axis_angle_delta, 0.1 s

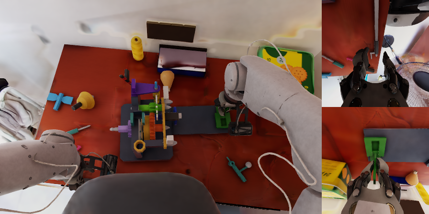R 475 -249 51, 0 0 -100, -4 100 0, 5. L 241 222 52, -11 0 -99, -99 4 11, 36. Camera 167 -24 852, 37 0 -93, 0 -100 0

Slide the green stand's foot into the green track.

right position: -1.0 0.0 0.1; rotation: 0.81 -0.31 -0.51 0.2; gripper: 0.0
left position: 0.0 0.0 0.0; gripper: 3.7
